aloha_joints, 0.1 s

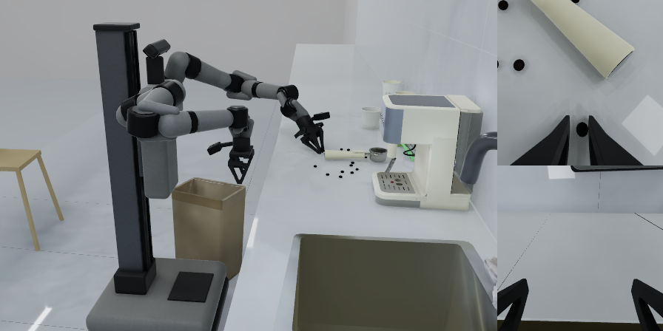R joints -27 85 -20 -142 -14 -47 -86, 308 -190 -15, 0 -1 -100, 3 100 -1, 89. L joints -58 33 -49 -95 64 50 -1, 568 20 14, 49 -47 -73, -70 -71 -2, 16. Camera 484 -1691 573, -9 93 -34, 99 10 0
[-1.009, 0.584, -0.853, -1.653, 1.116, 0.873, -0.014, 0.17, -0.472, 1.485, -0.342, -2.470, -0.239, -0.824, -1.500, 0.99]

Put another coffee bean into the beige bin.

[-1.006, 0.582, -0.857, -1.654, 1.116, 0.874, -0.019, 0.03, -0.472, 1.485, -0.342, -2.470, -0.239, -0.824, -1.500, 0.99]
